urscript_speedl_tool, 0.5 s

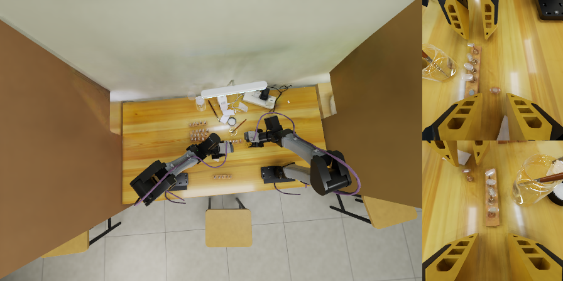R 210 873 123, -68 73 -5, -5 2 100, 36. L 83 860 73, 72 69 7, 10 0 -99, 30. Camera 893, 0 99 14, 100 0 0

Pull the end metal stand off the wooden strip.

speedl(in_tool([0.073, -0.007, -0.160, -0.01, 0.01, 0.00]), a=5) # right
rq_move(156) # right
speedl(in_tool([0.011, 0.018, -0.187, -0.01, 0.00, 0.00]), a=5) # left
rq_move(172) # left
